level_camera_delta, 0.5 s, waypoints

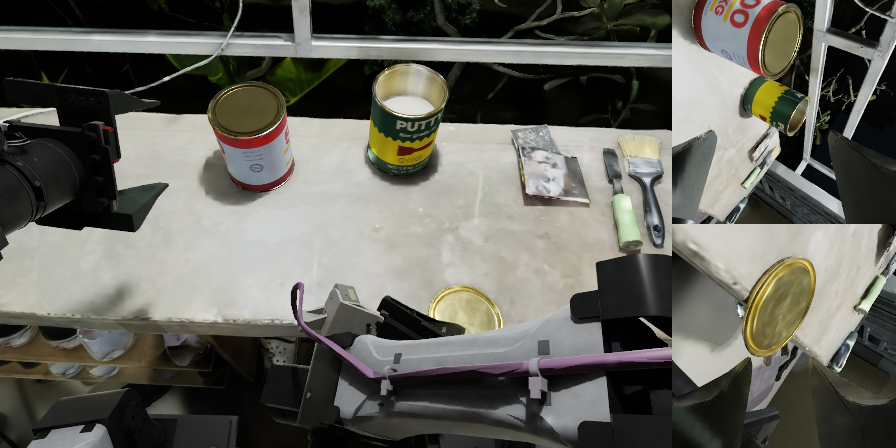R 133 536 134, 43 64 63, 36 -76 54, 43. L -202 345 291, 12 57 82, 8 -82 56, 87. Camera 586, -1 87 50, 100 1 0

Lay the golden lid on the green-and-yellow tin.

R506529501500501500499 L500500500500500500501
